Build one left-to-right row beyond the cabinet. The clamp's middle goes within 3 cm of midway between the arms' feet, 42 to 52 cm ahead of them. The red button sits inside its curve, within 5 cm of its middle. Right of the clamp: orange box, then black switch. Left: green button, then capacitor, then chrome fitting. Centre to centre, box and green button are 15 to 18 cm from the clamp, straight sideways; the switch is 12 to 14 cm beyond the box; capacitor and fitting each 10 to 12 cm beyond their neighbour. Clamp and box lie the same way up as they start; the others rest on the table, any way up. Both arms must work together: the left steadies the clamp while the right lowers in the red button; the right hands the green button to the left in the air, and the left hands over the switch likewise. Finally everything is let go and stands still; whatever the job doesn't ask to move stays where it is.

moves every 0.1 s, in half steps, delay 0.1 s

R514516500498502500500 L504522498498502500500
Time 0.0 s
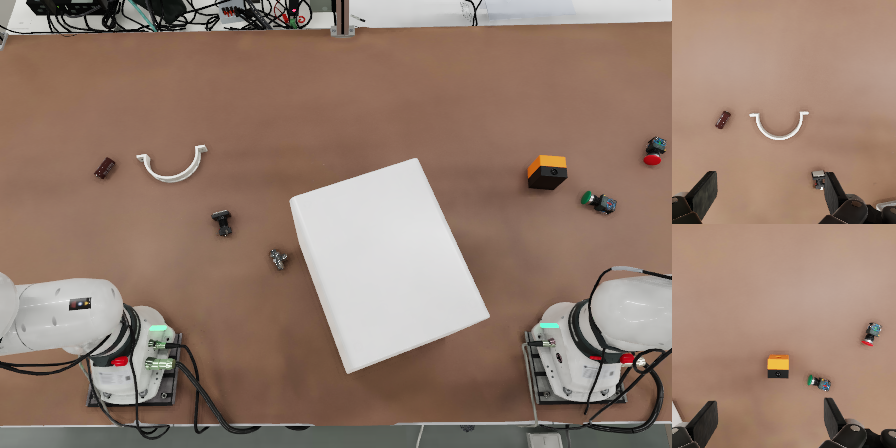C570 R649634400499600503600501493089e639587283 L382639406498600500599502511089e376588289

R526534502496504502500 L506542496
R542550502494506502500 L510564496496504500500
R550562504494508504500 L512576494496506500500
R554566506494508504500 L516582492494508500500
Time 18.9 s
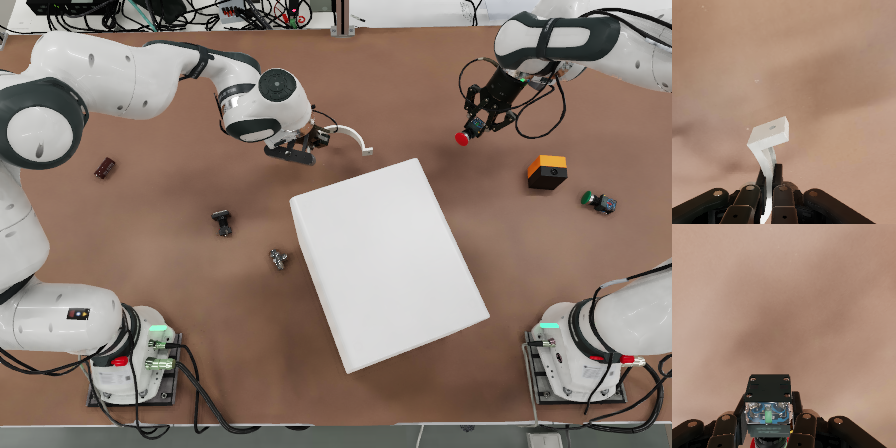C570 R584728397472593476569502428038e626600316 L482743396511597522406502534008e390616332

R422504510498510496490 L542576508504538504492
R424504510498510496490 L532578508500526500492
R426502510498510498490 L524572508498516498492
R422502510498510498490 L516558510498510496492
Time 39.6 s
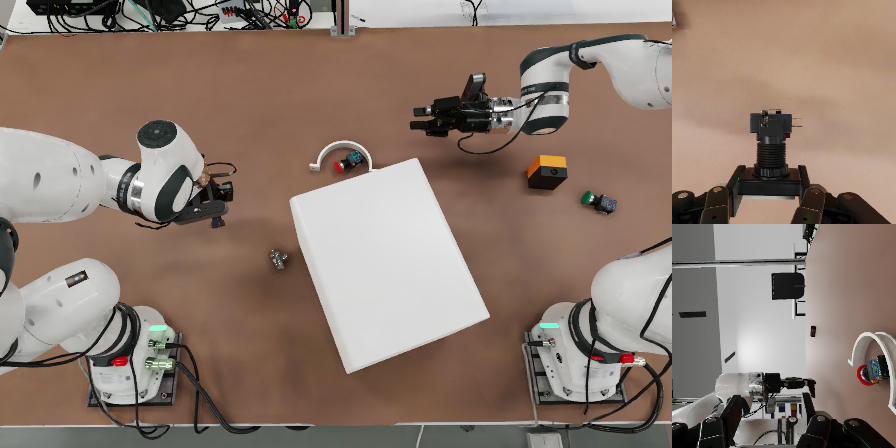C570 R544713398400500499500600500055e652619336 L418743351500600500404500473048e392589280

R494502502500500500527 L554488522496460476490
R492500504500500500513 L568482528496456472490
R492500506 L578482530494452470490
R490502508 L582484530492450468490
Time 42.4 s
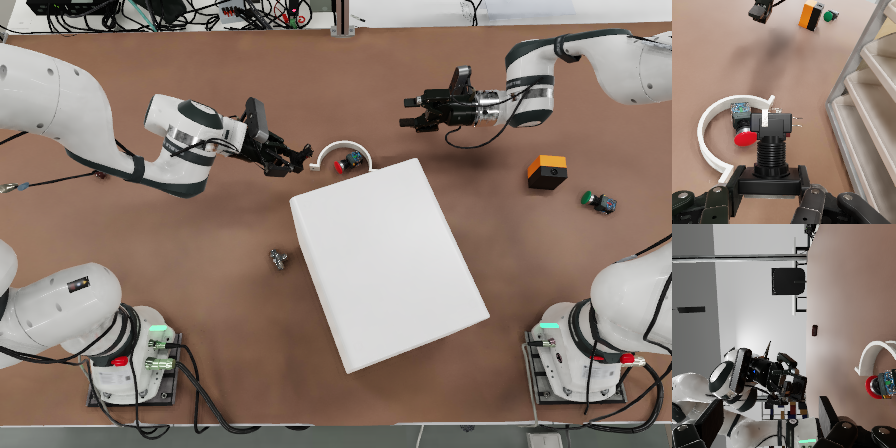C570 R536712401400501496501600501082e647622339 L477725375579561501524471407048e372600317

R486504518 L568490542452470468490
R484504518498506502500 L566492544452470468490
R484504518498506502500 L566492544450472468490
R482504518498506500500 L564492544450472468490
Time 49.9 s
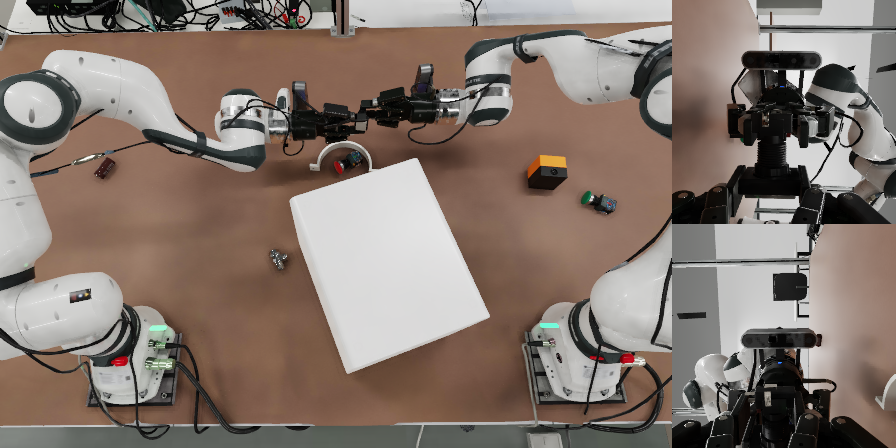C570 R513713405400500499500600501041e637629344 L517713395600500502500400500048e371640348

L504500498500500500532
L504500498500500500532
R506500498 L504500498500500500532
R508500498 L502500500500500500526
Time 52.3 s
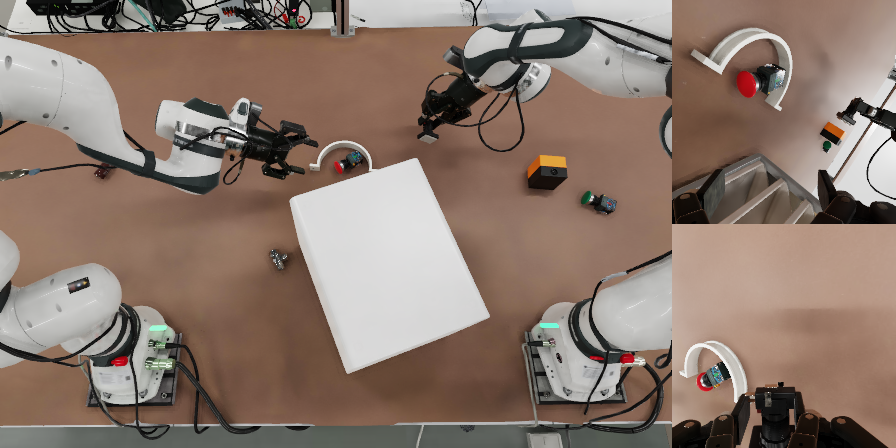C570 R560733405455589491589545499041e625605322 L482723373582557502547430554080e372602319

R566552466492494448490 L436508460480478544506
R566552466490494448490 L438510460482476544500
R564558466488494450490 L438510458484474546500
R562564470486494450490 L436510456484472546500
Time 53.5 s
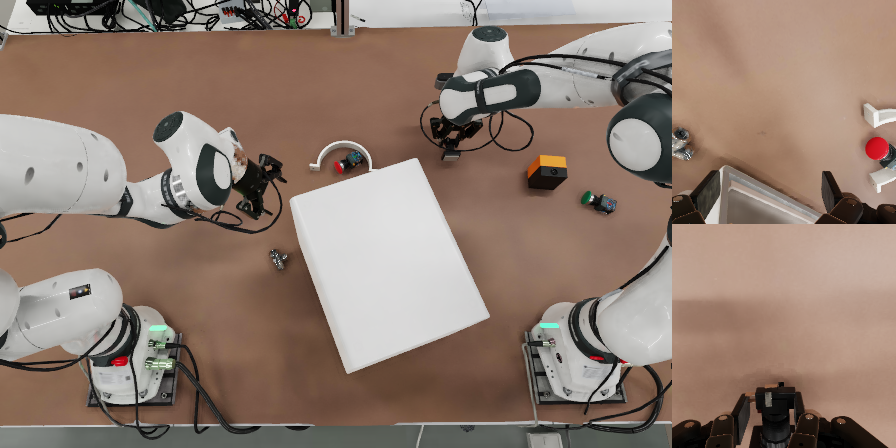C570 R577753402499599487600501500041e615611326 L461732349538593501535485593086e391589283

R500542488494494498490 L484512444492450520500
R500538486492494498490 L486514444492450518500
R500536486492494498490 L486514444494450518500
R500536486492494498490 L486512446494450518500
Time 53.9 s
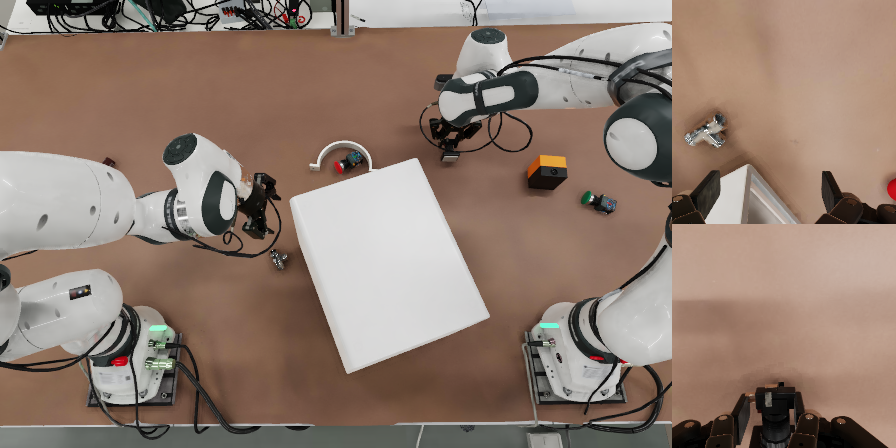C570 R577753402499599487600501500041e614612327 L460736338529596502510495599086e395589274

R500538484492494498490 L488512446496450518500
R502538484492494498490 L490512446496448516500e530516402
R500534486492496498528 L490512444496448516500e530520396
R498524490494496498528 L492512442496448516500
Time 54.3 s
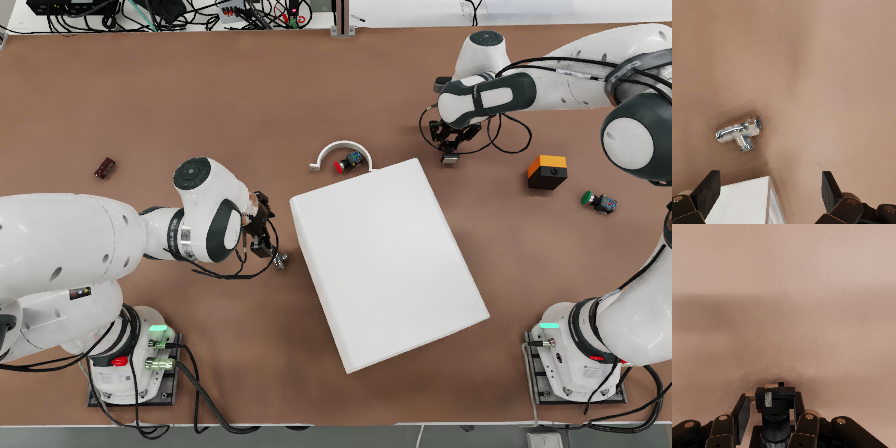C570 R578757401500599486600500500041e614613328 L458739328520598503483501599086e398590265

R496506494496496500528 L494512442498448514500
R498490498498498500522 L496512442500448514500
R500460498500498502509 L498506464502464510500
R502440498 L500498484504480506500
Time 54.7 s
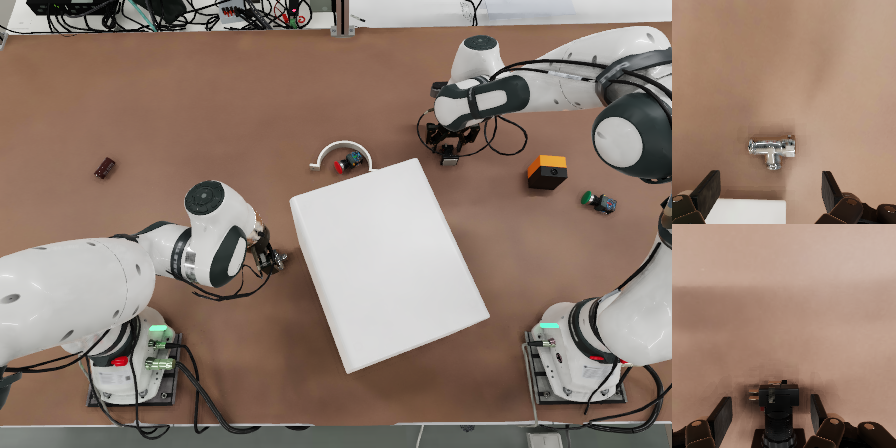C570 R577758401501599484600499501069e613614329 L456743318512599503459502591086e401593255

R504442494 L504492500504492502500e510522442
R506434490500500502520 L508490504e508516458
R508434486500500500520 L512490502
R508436486500500500520 L514490502
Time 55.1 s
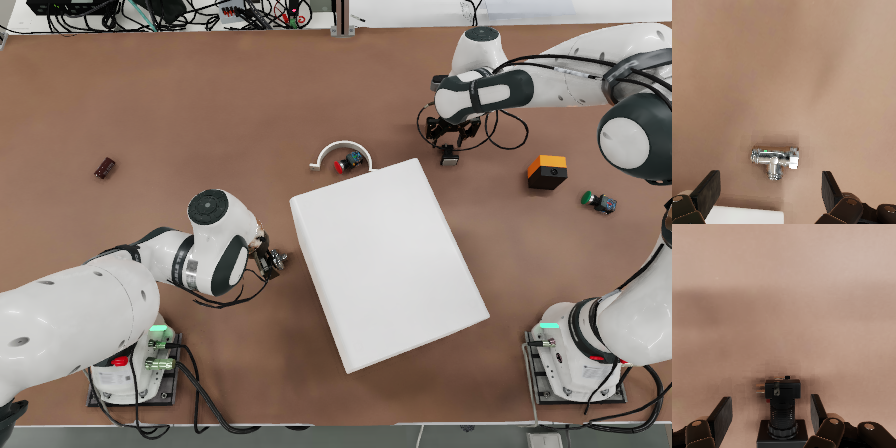C570 R576753402501599484600499502082e614612327 L455743318510599504455501589086e403595249

R508440486500500500507 L516490500
R510448486 L516492500
R510454484 L514492500
R510458484 L508496502
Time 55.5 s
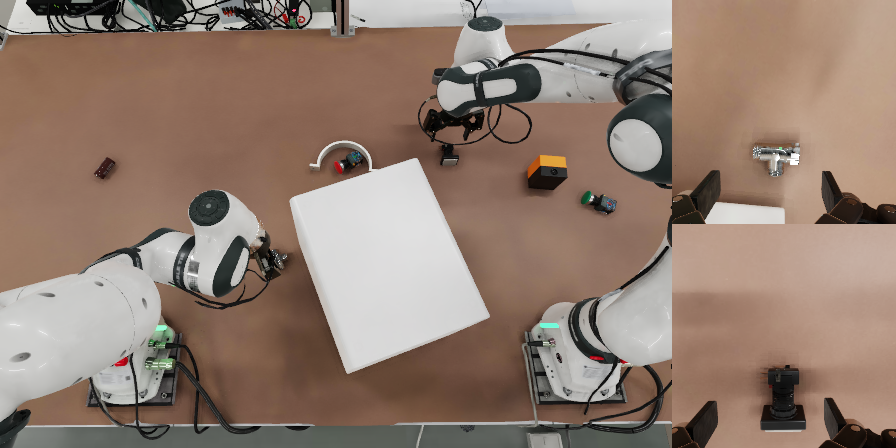C570 R576747402501599484600499502089e615610325 L457742318511599505455500589086e403596246

R510460484
R510460484 Le504504494
R510464484 Le504504494
R510468484
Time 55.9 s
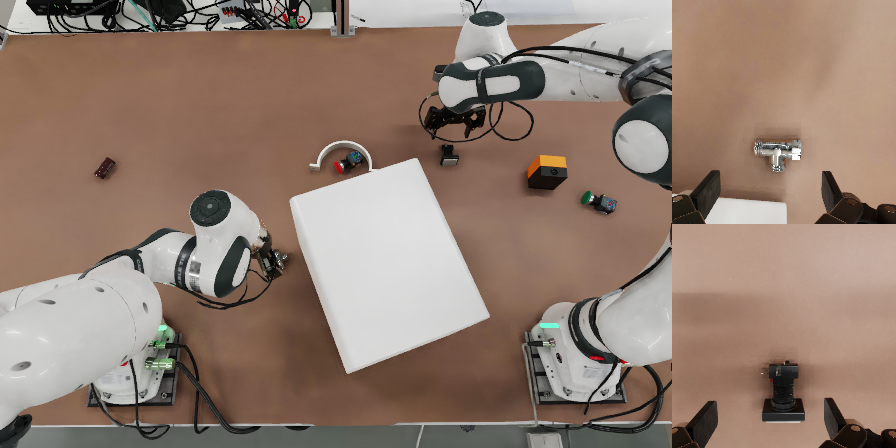C570 R576744402501599484600499502089e615609324 L457742318512599505456501590086e403596245

R510474484
R510478484
R510480484
R510480484
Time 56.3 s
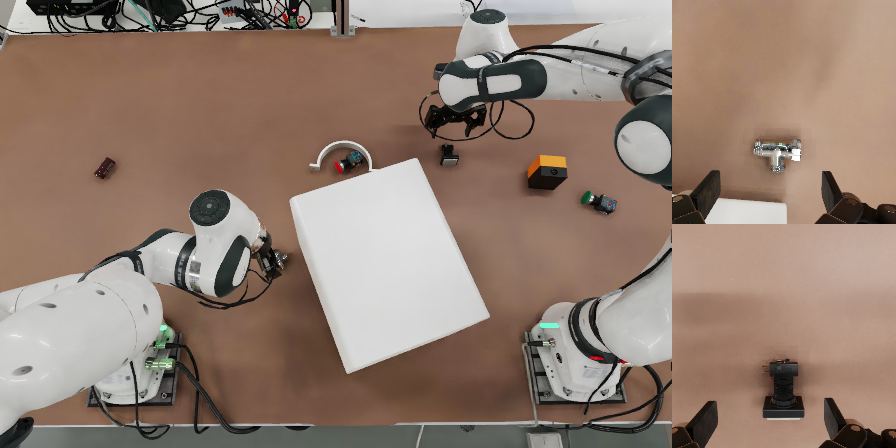C570 R576743402501599484600499502089e616608323 L457742318511599505456500590086e403597244

R510480484
R510486486
R508492488
R506498492
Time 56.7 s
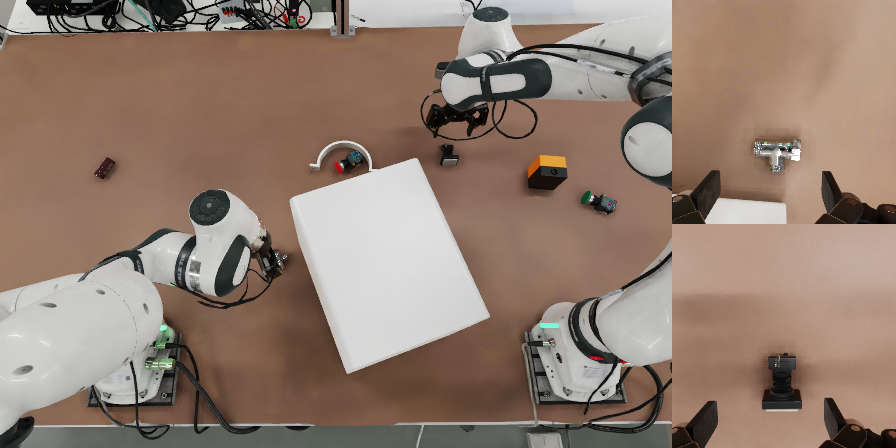C570 R577741400501599484600499502089e616607322 L457742319511599505456501590086e404597244

R504502498
R500504502
R498504506
R496504506
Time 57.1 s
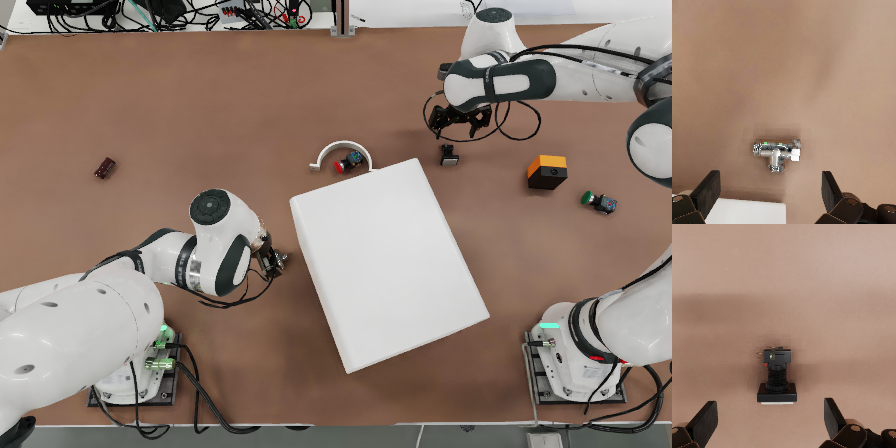C570 R578740399501599484600499502089e617606321 L457742318511599505456501590086e404597245

R494504506
R494504506
R496504506
R498504504
R498504504
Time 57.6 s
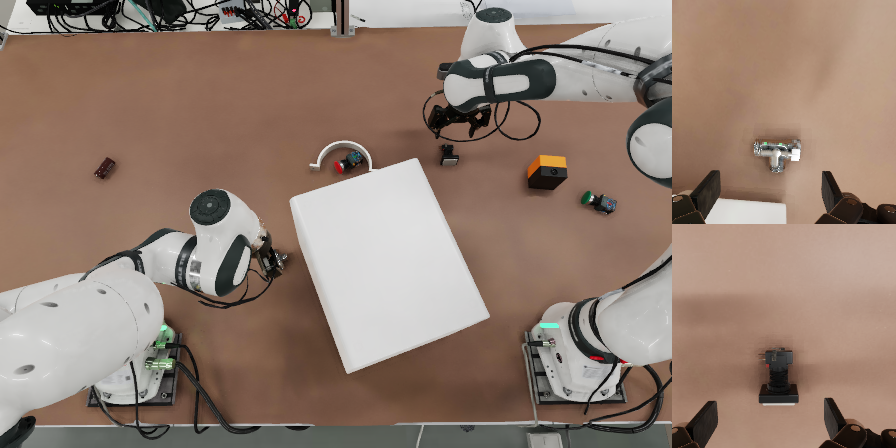C570 R577740400501599484600499502089e617606321 L457742318511599505456501590086e404597245

R498504504
R504504504500502500500e502502504
R518502504500512500500e506498500
R538498502502524498500e516490494
R564494500504540496500e526482486
R588488492506554494500e536470474
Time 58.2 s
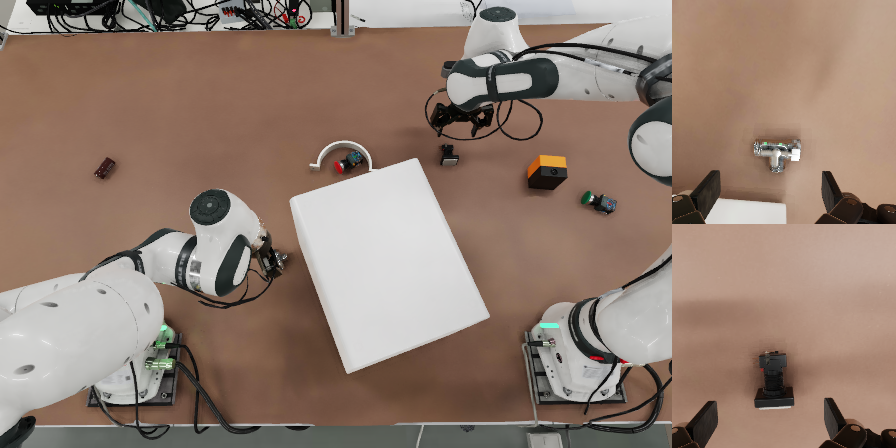C570 R581741401500599485600498491089e619605321 L457742318511599505456501590086e404597245

R610480482506566492500e544460458
R626470470508576492500e552450444
R636464461508586492500e554444430
R644462449510592492500e554442420
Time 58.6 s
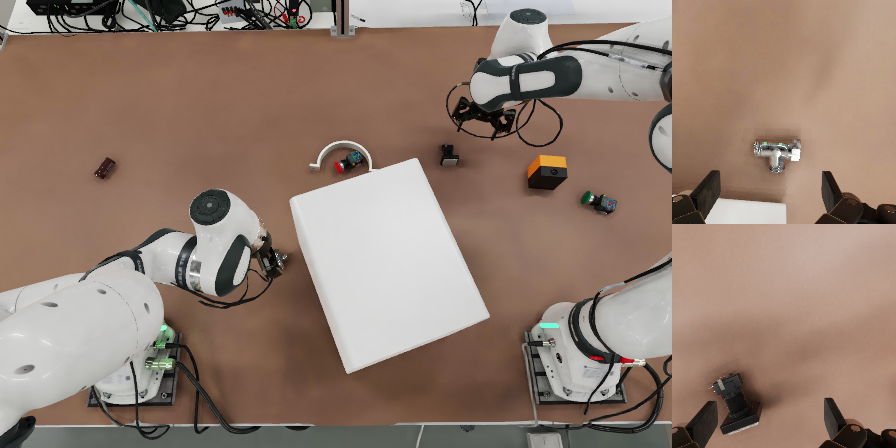C570 R598741401499599488589495455089e625602318 L457742318511599505456501590086e404597245

R644464439510596492500e552444412
R642468429510596492500e548446408
R634470423510596492500e542450406
R624472418508594494500e536456404
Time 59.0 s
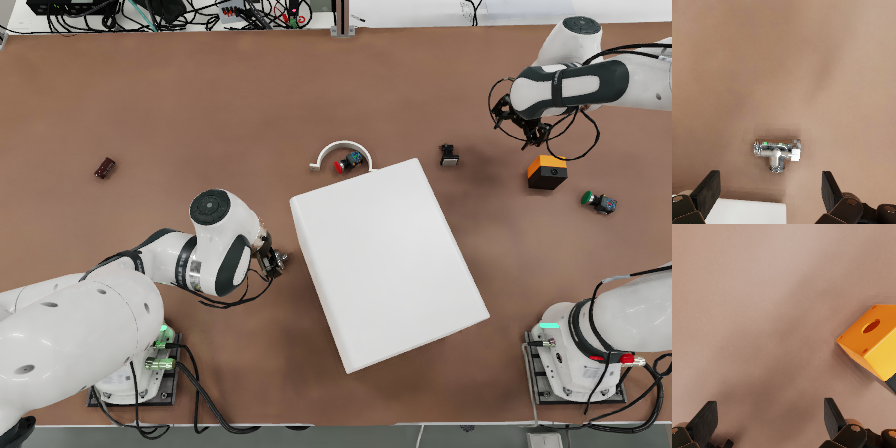C570 R620738395499600493555495417089e632596309 L457742318511599505456501590086e404597245

R612474416508590494500e530460406
R600476418508584496500e522466408
R584478424510574496500e516470414
R566480432508562498500e510476422
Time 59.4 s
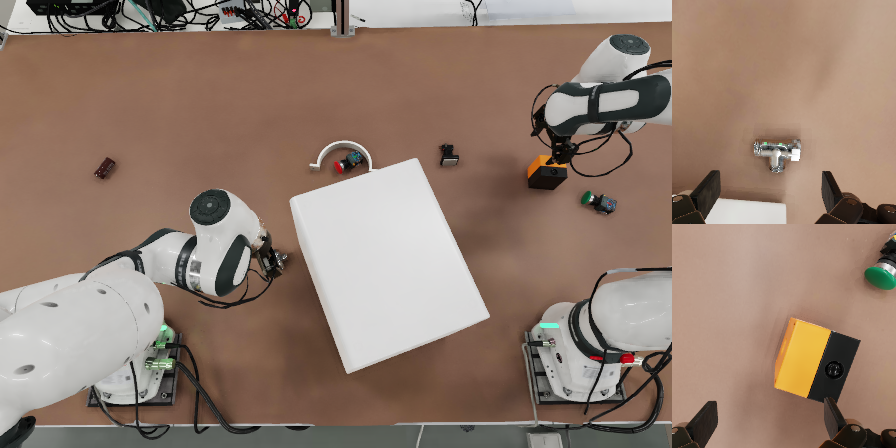C570 R636737385500600497513497401089e636591300 L457742318511599505456501590086e404597245

R548482444508548498500e506480432
R532482458506534500500e504486446
R518482474504520500500e502490460
R510484484502510500500
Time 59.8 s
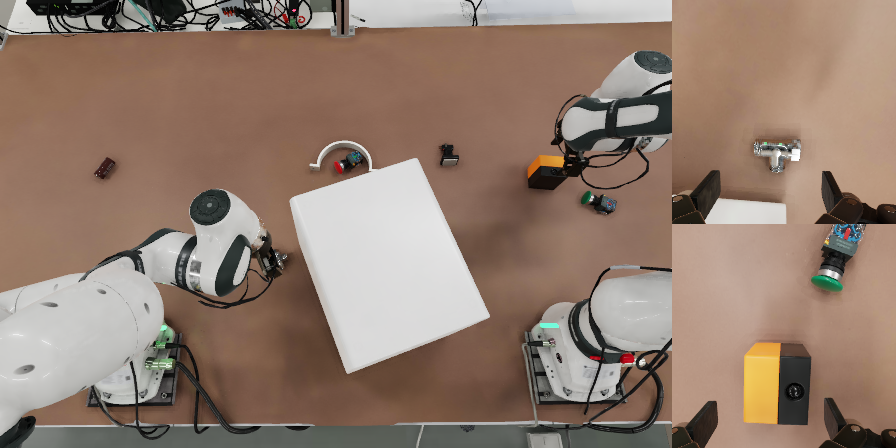C570 R642737378500600499493499400089e638590294 L457742318511599505456501590086e404597245

R504484490
R502486492
R500486492
R500486492
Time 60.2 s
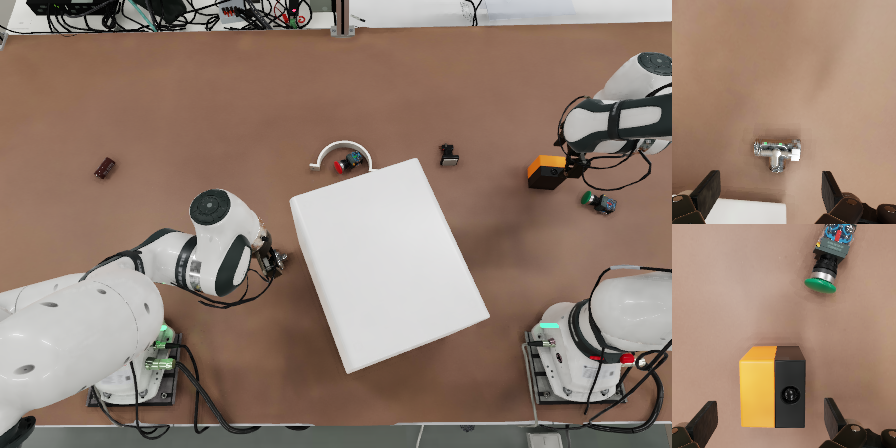C570 R643736378500600499491499400089e638589293 L457742318511599505456501590086e404597245

R500486492
R498488492
R496492494
R496496496
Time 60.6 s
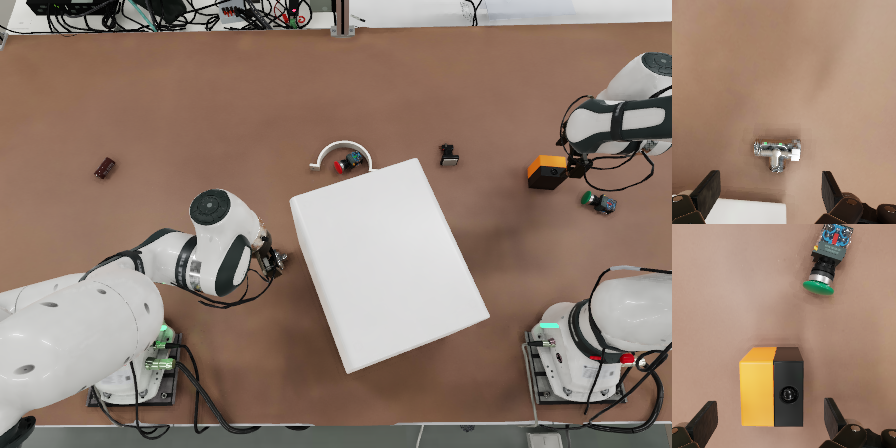C570 R643735377500600500491500400089e638589291 L457742318511599505456501590086e404597245

hold
hold
hold
hold
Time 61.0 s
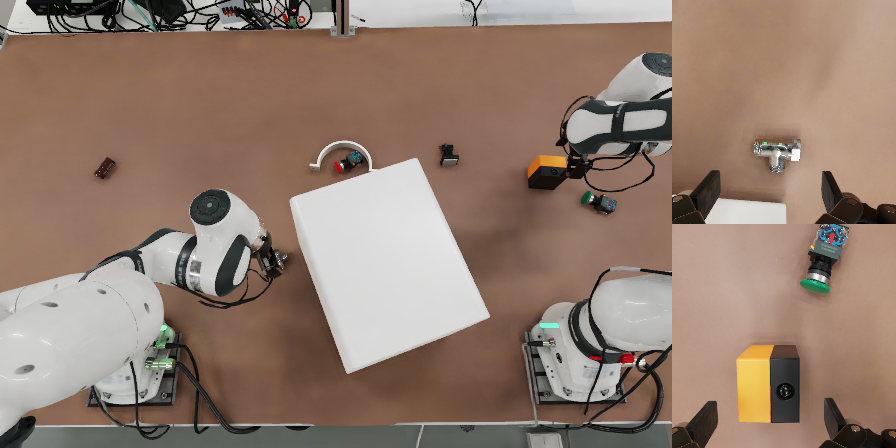C570 R642734377500600500491500400089e638589290 L457742318511599505456501590086e404597245

R502502504
R502502504
R502502504
R500502504
R500502504
R500502504
R498524508 L504520504
R496544510500502500500 L510540508
R496564512 L516562508
R496580512 L522572504
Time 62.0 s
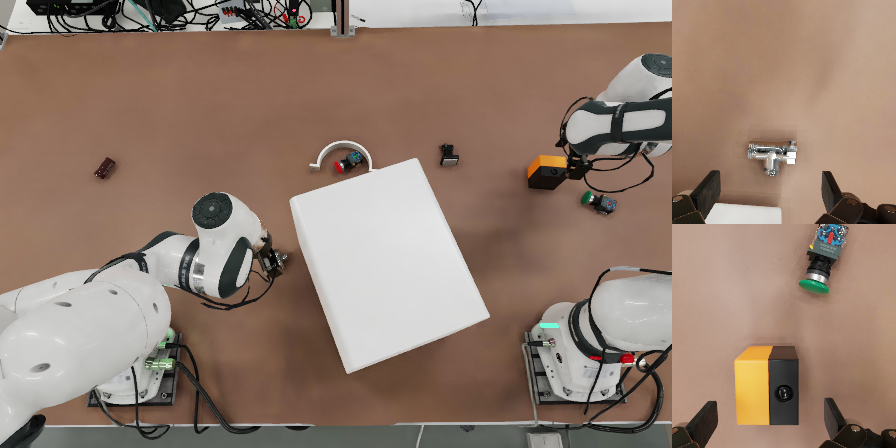C570 R643737377500600500490500400089e638589293 L456746320510599508455498589085e409598247

R496578512 L526566502496502496500
R494568510 L526556504
R494550512 L520544508
R494532514 L516536510
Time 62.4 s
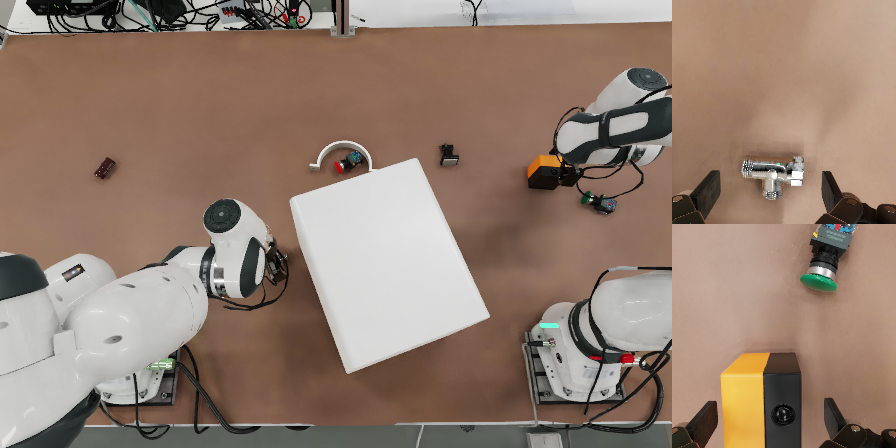C570 R643746376501600499490499400089e638591300 L458756319512599505454501589085e419602251

R494518516 L514524508
R494512516 L514514506
R494510514 L514506502
R494510512 L514502502
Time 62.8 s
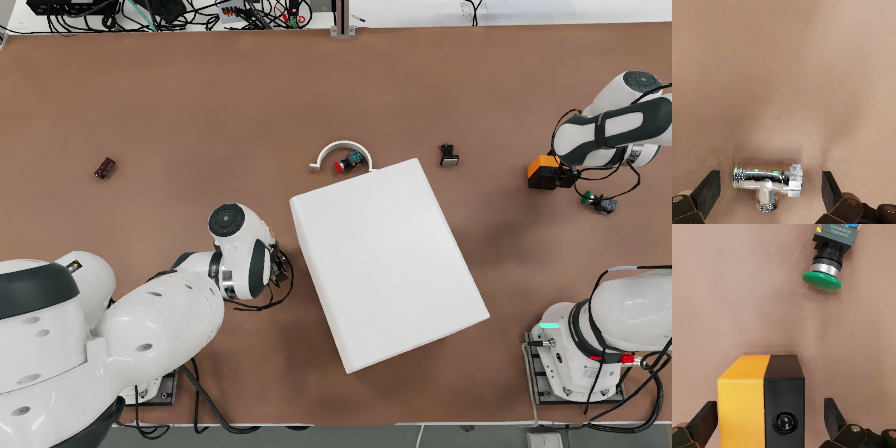C570 R643747377501600499490499400089e638592303 L458759320510599507454499589085e423605251

R494510510 L514500500
R494510510 L514500500
R494510508 L512500500
R494506504 L508500500
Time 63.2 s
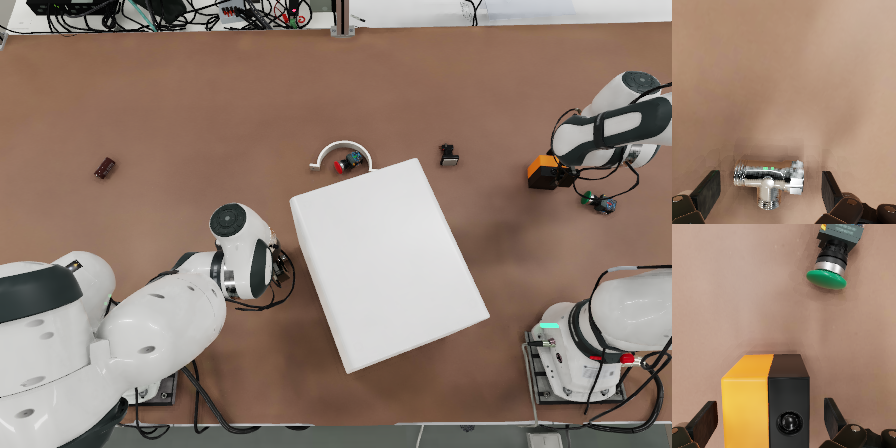C570 R643748378501600500490500400089e638593304 L460759320511599506455500589085e423606250

R496504502500502502460 L504500500498500500460
R498500500500502502460 L500502500500500502460
R498498500500500502460 L498502500500500502460
R500496498500500500460 L498500500500500502460
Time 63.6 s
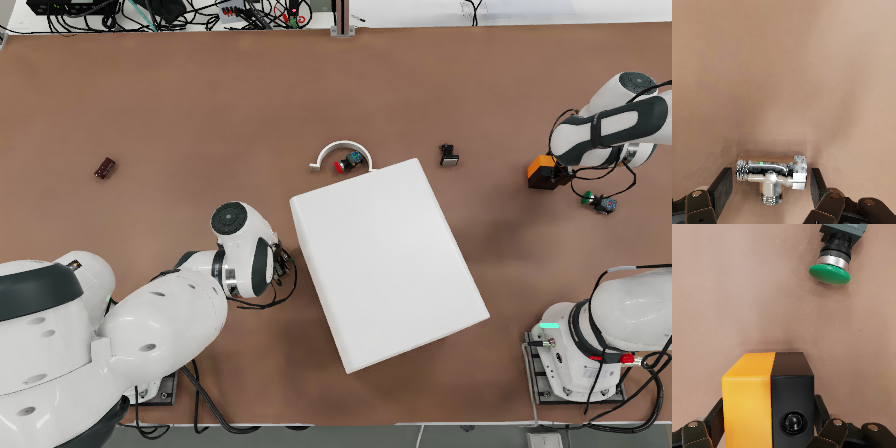C570 R642749378500600500489500401065e638593305 L460759321512599505455500589055e423606251

R500492496500500500460 L498500498500500502460
R500492496500500500460 L498500498500500502460
R500476496500500500460 L498486498500500502460
R500462496 L498472498
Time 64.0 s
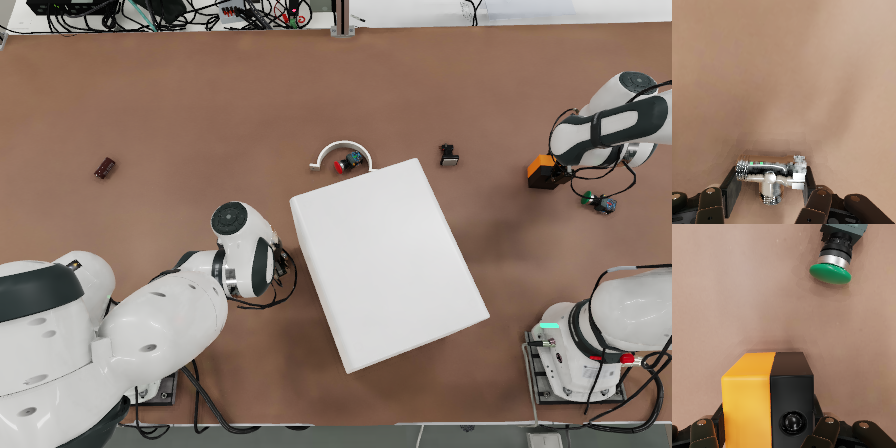C570 R642749379500600500489500401065e638593304 L460759321511599505456500590055e423606250

R500432496 L498442498
R500404492 L498414494
R500396488 L496412482496498496490
R502398486 L490424464490498494490e396438506
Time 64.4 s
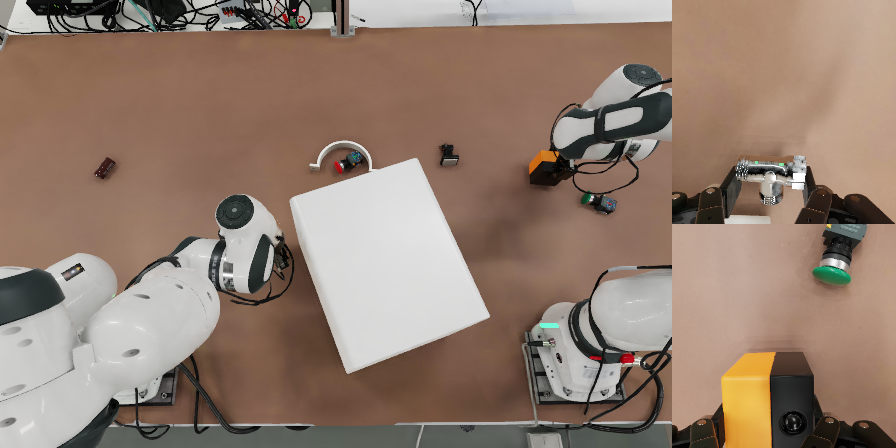C570 R642742380500600499489499401065e638592300 L462749326509599511457494590055e418603248

R502426482 L480462454488498494490e422452514
R504452480 L476488460488498498490
R504474478 L476504470492498500490
R504484476 L478508476492496502490
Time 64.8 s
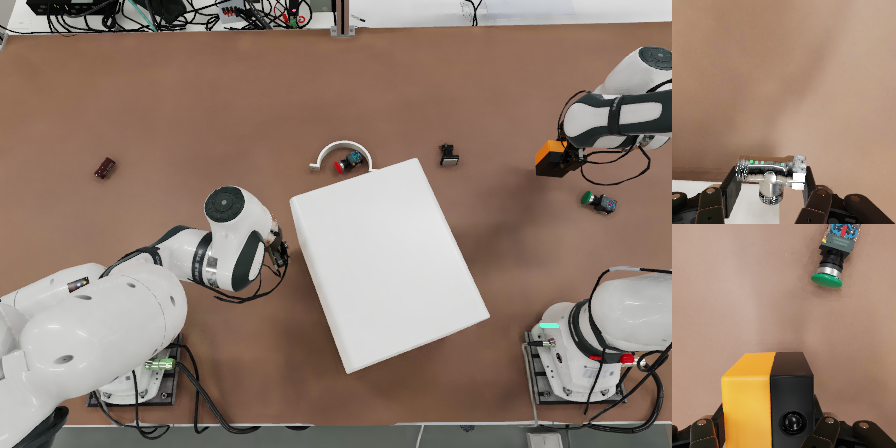C570 R642734381500600500489500401065e638589293 L462743323511599508457498590055e410599247

R504486476 L482506478494496502490
R504486478 L484506478494498500490
R504486480 L486504480494498500490
R506486484 L492502484
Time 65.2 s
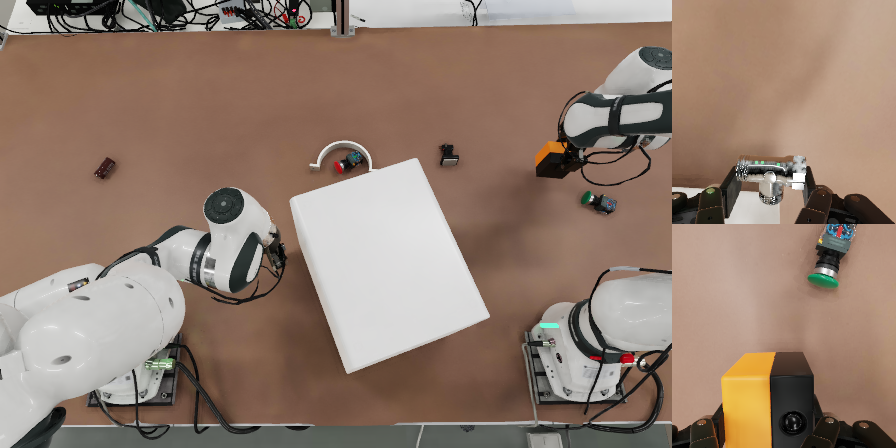C570 R641734379500600499489499401065e638589292 L460744322510599507456498590055e409598247

R506488488 L498500490
R506492494
R506498498 L504498502
R506502502 L502498504
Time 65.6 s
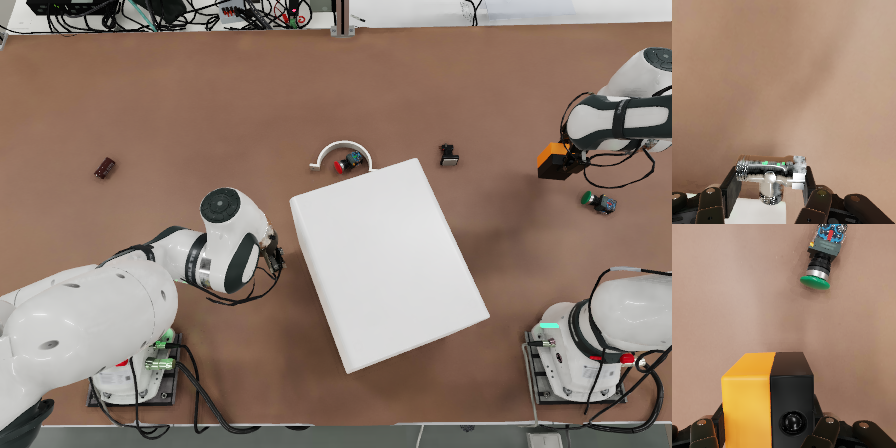C570 R642732378500600500489500401065e638588289 L460744320511599504455501590055e408597249

R506506504 L500498506
R504506504 L500500506
R502506504 L500500504
R500506504 L500500504
